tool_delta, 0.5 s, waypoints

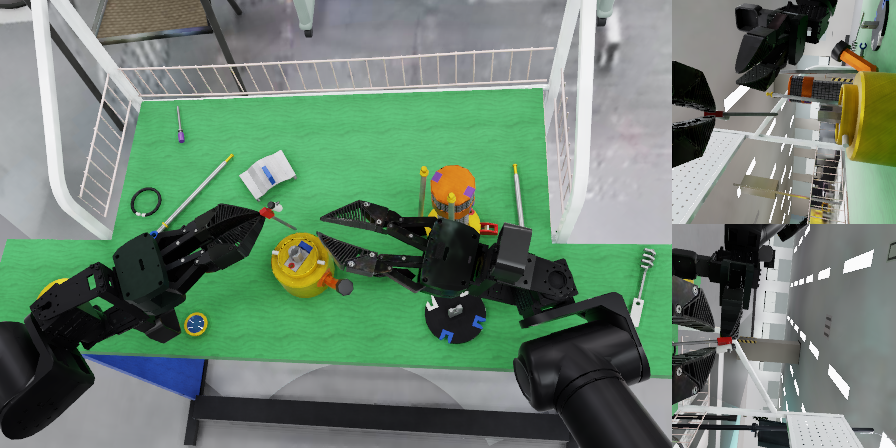R -125 679 290, -94 -19 27, 29 -9 95, 17. L -208 673 307, 90 -8 42, -41 10 91, 5. Camera 874, -15 91 39, 99 16 0

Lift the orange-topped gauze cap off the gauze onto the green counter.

R516483446498459504500 L521485492464519506495
